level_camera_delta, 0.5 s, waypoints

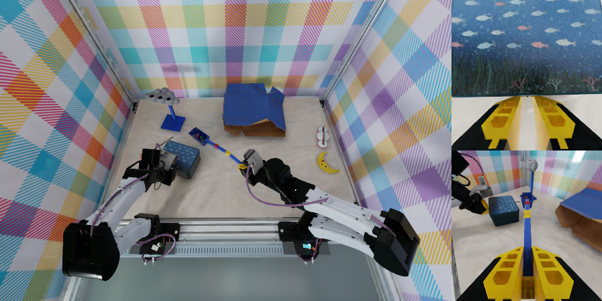R 56 684 335, -68 39 62, 67 -3 75, 11. L -264 792 348, 15 88 45, 94 2 -35, 16. Camera 850, -1 86 51, 100 2 0

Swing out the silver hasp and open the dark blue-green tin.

R500501500500500500489 L500501478447503519495
